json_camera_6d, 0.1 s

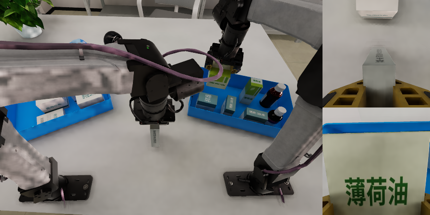R 221 -144 585, 7 42 90, 96 22 -18, 64. L -19 34 466, -2 35 94, 100 -2 3, 21. Camera 540, 1 -58 -82
{"right": {"position": [0.221, -0.144, 0.585], "rotation": [0.279, -0.877, 0.391, 0.958, 0.225, -0.179], "gripper": 0.064}, "left": {"position": [-0.019, 0.034, 0.466], "rotation": [-0.025, -0.938, 0.347, 0.999, -0.016, 0.030], "gripper": 0.021}}

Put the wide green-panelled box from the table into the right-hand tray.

{"right": {"position": [0.221, -0.144, 0.586], "rotation": [0.279, -0.877, 0.391, 0.958, 0.225, -0.178], "gripper": 0.022}, "left": {"position": [-0.020, 0.034, 0.465], "rotation": [-0.024, -0.937, 0.348, 0.999, -0.013, 0.035], "gripper": 0.000}}
